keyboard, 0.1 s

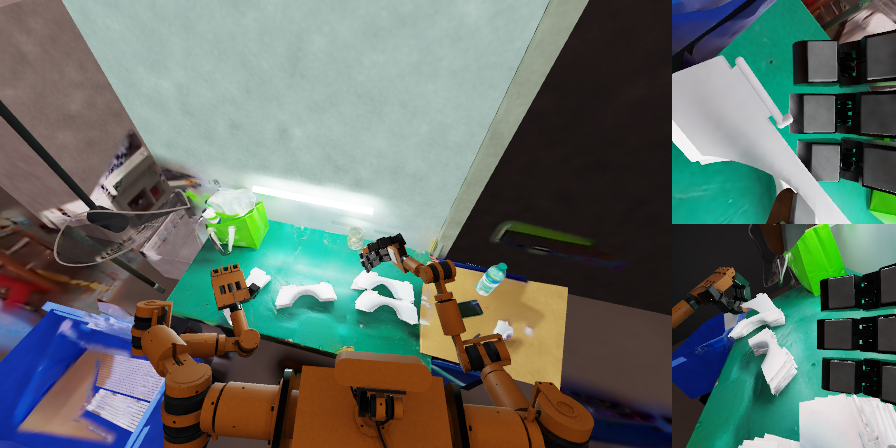R 136 1042 683, -93 -2 -37, 3 -100 -1, 46, tips -134 -53 131, -145 -104 130, -123 -133 129, -101 -159 116. L -394 1152 569, -10 99 -1, -94 -9 32, 11, tips -135 67 121, -114 86 115, -86 107 112, -62 130 103. Camera 1258, 1 78 63, 100 -1 0

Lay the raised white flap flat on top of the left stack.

R> x1 L> d4 f3 x1
